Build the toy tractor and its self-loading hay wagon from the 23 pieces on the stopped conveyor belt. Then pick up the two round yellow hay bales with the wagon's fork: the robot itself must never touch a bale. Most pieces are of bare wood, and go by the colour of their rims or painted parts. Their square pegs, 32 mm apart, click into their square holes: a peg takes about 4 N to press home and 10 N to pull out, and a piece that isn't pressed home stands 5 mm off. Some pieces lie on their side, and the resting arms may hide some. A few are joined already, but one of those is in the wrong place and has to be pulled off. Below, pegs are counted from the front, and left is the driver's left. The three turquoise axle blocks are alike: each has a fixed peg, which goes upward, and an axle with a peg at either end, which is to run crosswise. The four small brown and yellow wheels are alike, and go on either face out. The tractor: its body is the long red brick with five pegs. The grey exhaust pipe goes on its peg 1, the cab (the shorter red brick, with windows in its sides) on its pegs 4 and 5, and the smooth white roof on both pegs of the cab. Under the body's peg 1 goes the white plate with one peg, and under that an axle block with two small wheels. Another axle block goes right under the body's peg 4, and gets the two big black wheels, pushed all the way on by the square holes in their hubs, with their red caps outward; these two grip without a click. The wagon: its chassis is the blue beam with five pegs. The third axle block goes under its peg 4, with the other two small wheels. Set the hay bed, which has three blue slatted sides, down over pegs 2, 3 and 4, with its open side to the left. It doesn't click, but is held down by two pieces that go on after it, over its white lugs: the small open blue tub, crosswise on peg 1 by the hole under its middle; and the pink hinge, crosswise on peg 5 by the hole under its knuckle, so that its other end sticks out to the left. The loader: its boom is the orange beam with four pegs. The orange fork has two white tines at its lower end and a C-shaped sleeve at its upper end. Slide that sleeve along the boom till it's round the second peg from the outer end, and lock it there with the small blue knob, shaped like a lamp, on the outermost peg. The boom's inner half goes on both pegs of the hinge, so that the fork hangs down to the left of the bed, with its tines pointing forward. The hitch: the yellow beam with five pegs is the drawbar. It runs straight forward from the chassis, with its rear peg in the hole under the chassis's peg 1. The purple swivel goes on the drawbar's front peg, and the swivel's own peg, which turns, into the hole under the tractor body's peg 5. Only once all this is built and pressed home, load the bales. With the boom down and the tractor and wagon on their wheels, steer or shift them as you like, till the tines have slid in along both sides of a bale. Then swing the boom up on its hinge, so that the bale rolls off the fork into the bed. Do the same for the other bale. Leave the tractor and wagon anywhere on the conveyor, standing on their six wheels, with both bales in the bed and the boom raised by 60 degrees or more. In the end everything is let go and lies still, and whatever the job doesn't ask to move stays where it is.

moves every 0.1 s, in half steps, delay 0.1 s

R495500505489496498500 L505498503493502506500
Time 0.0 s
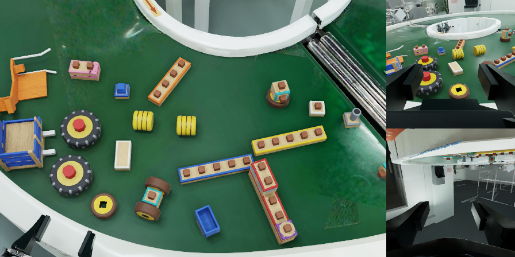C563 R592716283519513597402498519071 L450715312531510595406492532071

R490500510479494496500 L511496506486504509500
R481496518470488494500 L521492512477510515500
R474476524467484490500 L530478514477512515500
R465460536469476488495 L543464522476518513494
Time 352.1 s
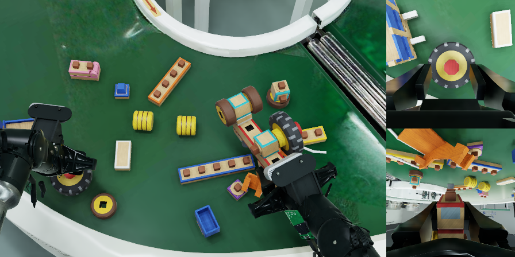C563 R538718339464559573410501455031 L440731345505596528401501514049

R425518442452498553490 L499504494
R421516443453496550490 L501502496
R418514441453494550490
R423512444458490543490
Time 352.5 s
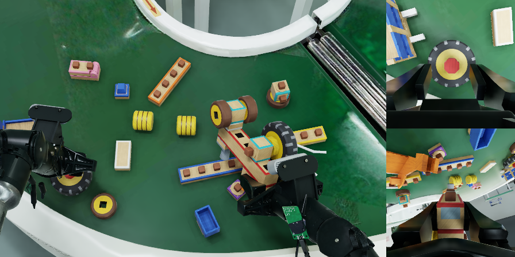C563 R529717334452559565412465467031 L440731344505596527401501514049

R426512448461488541490
R431514451464486534490
R433516451465484530490
R446520456473482520490
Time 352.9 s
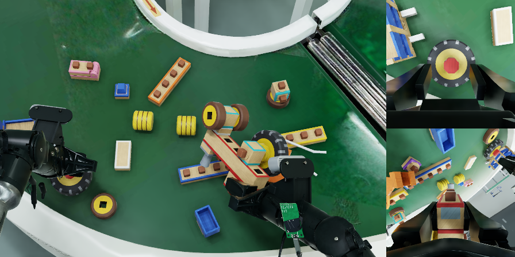C563 R522715331443557559421442479031 L440731344505596527401501515049

R457524460482480510490
R464524465487478505490
R466526464488478502490
R468526466488478502490
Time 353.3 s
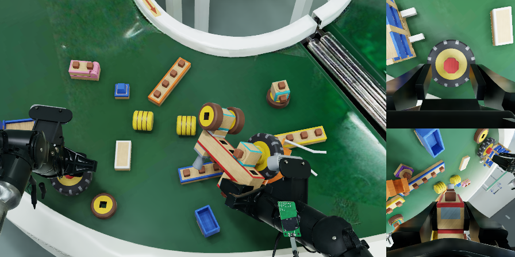C563 R520714330441556558424437483031 L441731344505596527401501515049

R468526466488476500490
R471524467490478500490
R475514470492482502490
R483506477496486501490
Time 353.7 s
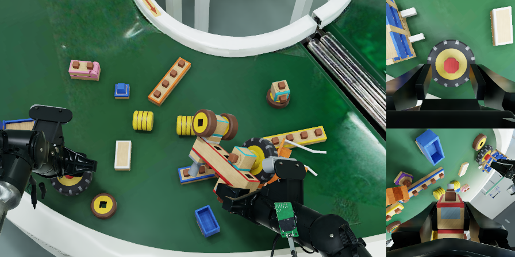C563 R518717328438558553425436482031 L441731344505596527401501515049

R489502484496490503490
R494500489496494503490
R497500495
hold
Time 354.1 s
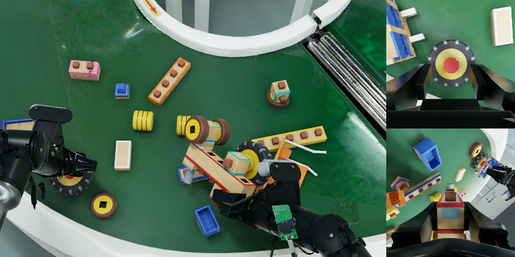C563 R516717326435558549426436478031 L441731344505596527401501515049

hold
hold
hold
hold
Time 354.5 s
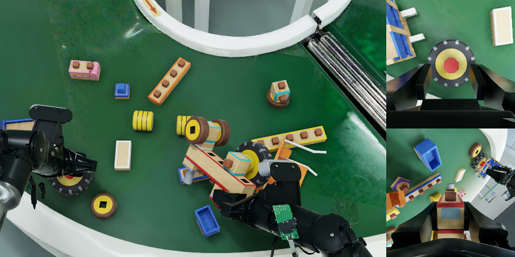C563 R516717326435558549426436479031 L441731344505596527401501515049

hold
L500520498
L500538498496500501500
L498544502
L500542510
L501530514
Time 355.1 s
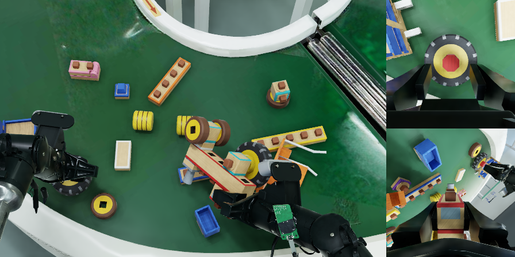C563 R516717326435558549427435479031 L440736343504597525401501515049

L501520516504500499500
L501510514
L500508510
L500506508502500500460
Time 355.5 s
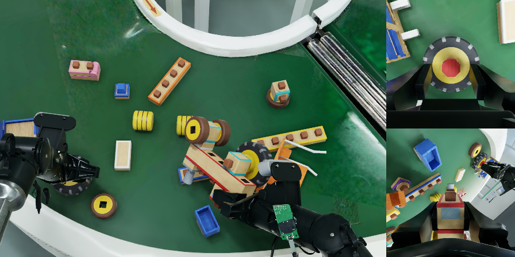C563 R516717326435558549427435479031 L441738344504597525401501515049

L500506508502500500460
L500506508502500500465
L499506506502500500477
L499506506502500500477
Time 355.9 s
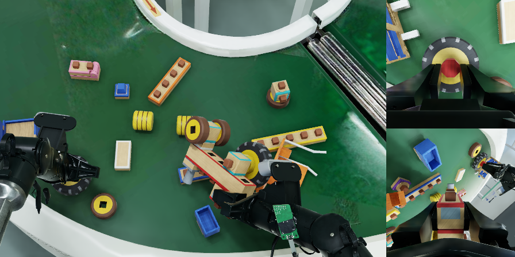C563 R516717326435558549427435479031 L441739344504597526401500515024

L499506506502500500477
L499486506
L499466506
L499454506
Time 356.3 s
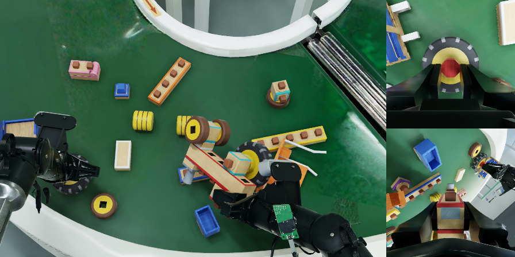C563 R516717326435558549427435479031 L441738344504596526401500516024

L499446504
L500458498
L499468494
L499476496
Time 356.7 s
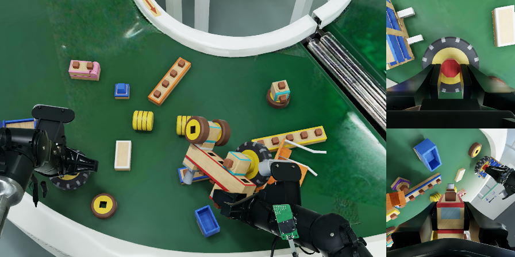C563 R516717326435558549427435479031 L441734345504597525401500516024

L498480498
L498480500
L498480500
L498482500
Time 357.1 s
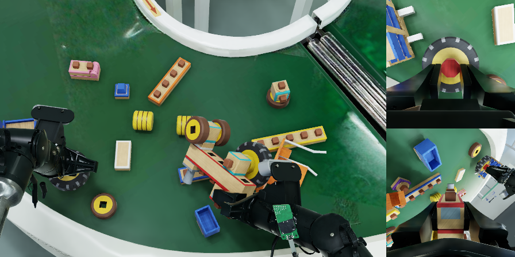C563 R516717326435558549427435479031 L441733344504597525401500516024

L498486500
L498492500
L500496500
hold
